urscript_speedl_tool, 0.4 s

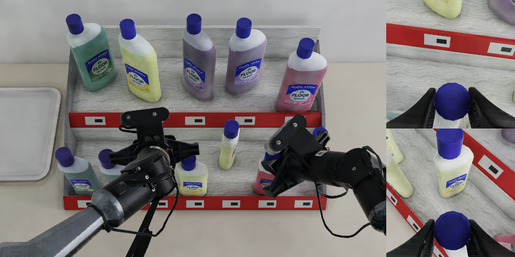R 160 782 357, -45 77 45, 70 -1 71, 30. L -75 785 390, -6 78 62, 99 -2 11, 31. Camera 967, 0 88 48, 100 0 0

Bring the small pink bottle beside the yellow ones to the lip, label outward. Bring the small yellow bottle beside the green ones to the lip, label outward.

speedl(in_tool([-0.015, -0.008, 0.002, 0.16, -0.01, -0.16]), a=5) # right
rq_move(255) # right
speedl(in_tool([-0.013, -0.002, 0.003, 0.18, 0.00, -0.20]), a=5) # left
rq_move(255) # left
